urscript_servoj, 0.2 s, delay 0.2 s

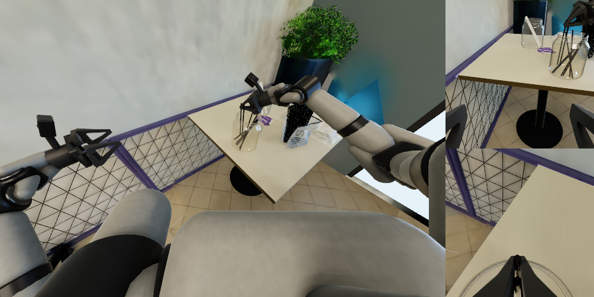R joints -39 40 -26 -114 34 45 -34, 603 -29 220, 44 72 -54, 88 -46 11, 5. L joints 33 38 76 -121 55 30 -82, 372 425 231, 75 -66 -6, -66 -75 1, 89. Torso joints 520. Base. Camera 65 58 498, 70 1 -72, 1 -100 0
servoj([-0.6786, 0.7001, -0.4605, -1.9815, 0.5989, 0.7770, -0.5903]) # right
rq_move(242) # right
servoj([0.5823, 0.6619, 1.3350, -2.1124, 0.9516, 0.5313, -1.4235]) # left
rq_move(3) # left
set_torso([0.520])
set_base([0.000, 0.000, 0.0000])

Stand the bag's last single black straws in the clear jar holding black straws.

servoj([-0.6579, 0.6995, -0.4663, -1.9727, 0.5693, 0.7593, -0.5903]) # right
rq_move(247) # right
set_base([0.000, 0.000, -0.0001])
